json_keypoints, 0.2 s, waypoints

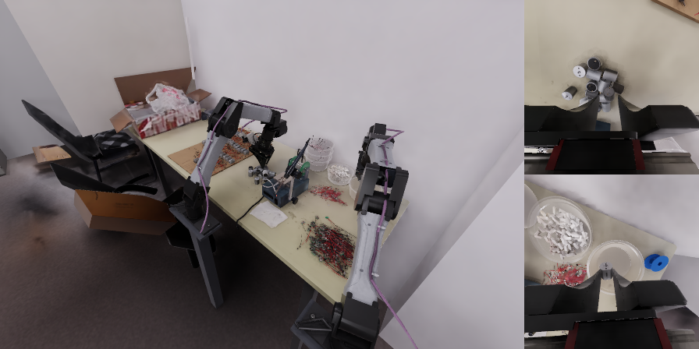R 565 -97 92, 55 19 -81, 33 -94 0, 23. L 406 322 53, -11 32 -94, 96 29 -2, 38. Camera -263 -290 647, 59 55 -59, 68 -73 0
{"right": {"points": [499.2, -120.4, 189.2, 558.3, -76.9, 91.8, 572.7, -117.7, 91.9]}, "left": {"points": [419.3, 284.2, 166.4, 433.5, 330.8, 52.9, 378.0, 314.0, 53.9]}}

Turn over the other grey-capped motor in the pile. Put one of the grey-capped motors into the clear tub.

{"right": {"points": [499.1, -119.7, 190.0, 562.3, -88.1, 92.5, 568.9, -106.9, 92.6]}, "left": {"points": [414.5, 286.2, 156.3, 428.7, 333.4, 43.2, 373.7, 316.5, 43.8]}}
